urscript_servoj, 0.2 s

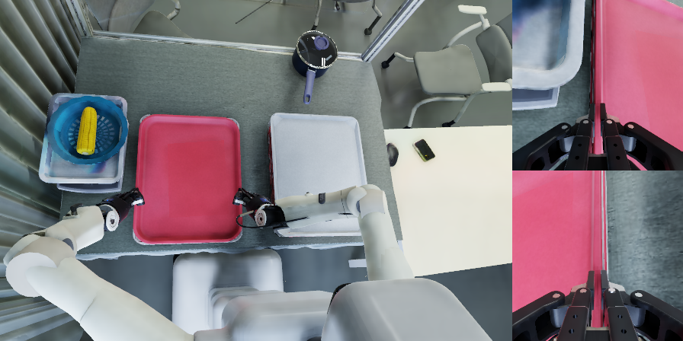R joints -69 -5 122 -86 -71 33 -38, 396 22 56, 57 27 -77, -1 -94 -34, 9. L joints -72 53 -140 -80 39 -10 13, 399 366 57, 57 -28 -77, -1 -94 34, 9. Camera 151 201 1140, 28 -20 -94, -5 -98 19
servoj([-1.1966, -0.0823, 2.1350, -1.4992, -1.2388, 0.5823, -0.6642]) # right
rq_move(229) # right
servoj([-1.2621, 0.9178, -2.4503, -1.3957, 0.6799, -0.1809, 0.2234]) # left
rq_move(229) # left

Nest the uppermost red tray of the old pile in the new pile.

servoj([-1.2262, -0.0972, 2.1175, -1.5466, -1.2619, 0.6068, -0.6791]) # right
rq_move(255) # right
servoj([-1.3128, 0.9531, -2.4596, -1.4505, 0.6697, -0.1553, 0.2073]) # left
rq_move(255) # left
